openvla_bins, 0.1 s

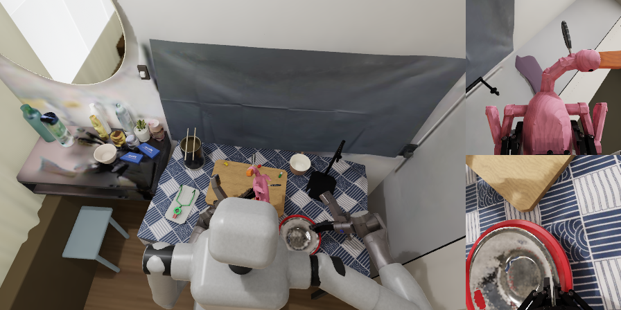R 348 319 1216, -50 27 82, 80 -21 56, 4. L 108 130 1078, 77 -52 -37, -29 23 -93, 62. Camera 1243, 0 -56 -83

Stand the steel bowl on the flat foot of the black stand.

128 120 115 127 128 128 0 128 128 128 128 128 128 77
